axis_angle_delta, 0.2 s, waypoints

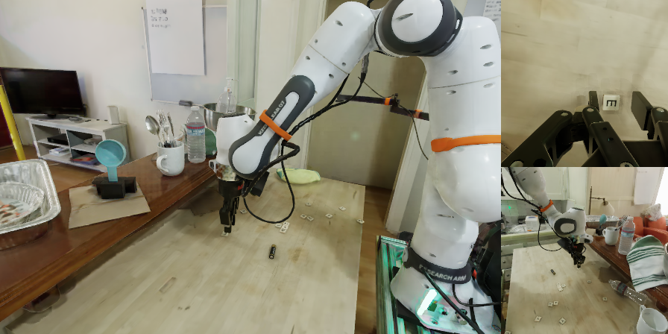R 534 18 37, 1 2 -100, -18 98 2, 39. Camera 224 637 525, 34 -86 -39, -92 -39 4

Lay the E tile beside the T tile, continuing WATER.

position: 1.5 0.7 -1.3; rotation: -0.79 0.49 -0.38 1.7; gripper: 3.8
